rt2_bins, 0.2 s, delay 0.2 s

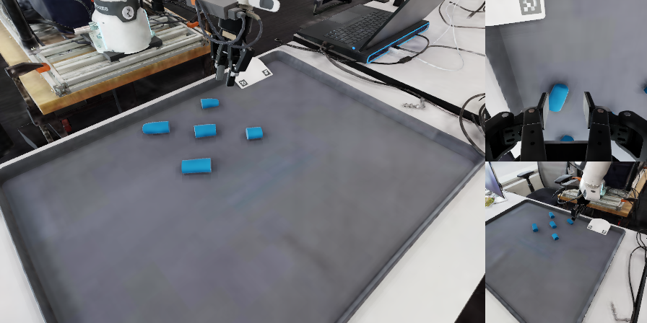R 381 71 69, 7 -33 -94, 100 -2 8, 41. Camera 926 -347 478, -53 46 -71, 65 76 1

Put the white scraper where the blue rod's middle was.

0 113 147 128 133 115 128 134
